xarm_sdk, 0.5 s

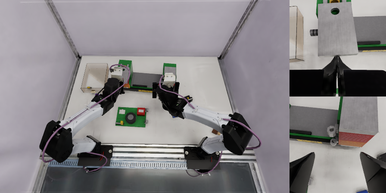R 325 -88 175, 92 2 -39, 3 -100 2, 89. L 359 168 181, 92 -11 -37, -12 -99 0, 0. Camera -173 12 956, 50 1 -87, 2 -100 -1
right.set_servo_cartesian([324.8, -88.2, 175.4, 177.8, -67.1, 3.9])
right.set_gripper_position(848)
left.set_servo_cartesian([359.3, 168.0, 181.0, 179.9, -68.6, -6.7])
left.set_gripper_position(0)

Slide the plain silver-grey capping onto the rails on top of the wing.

right.set_servo_cartesian([324.8, -88.4, 175.3, 177.9, -67.1, 3.8])
right.set_gripper_position(850)
left.set_servo_cartesian([370.8, 168.3, 183.1, 179.6, -68.7, -6.9])
